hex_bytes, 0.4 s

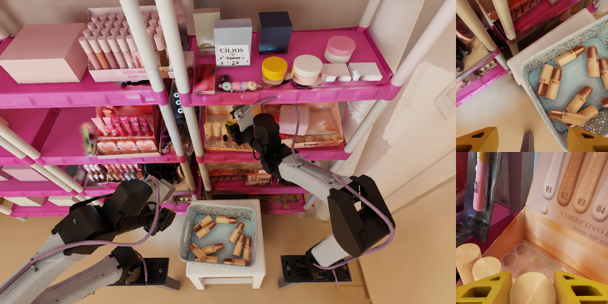R 5 613 526, -54 23 81, 81 -11 58, 27. L -198 663 239, 35 81 47, 82 -2 -57, 44. Camera 742, -2 84 55, 100 2 0

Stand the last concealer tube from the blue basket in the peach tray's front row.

8078017F97F87F57F3DBC8027FD8048017F47FE87A
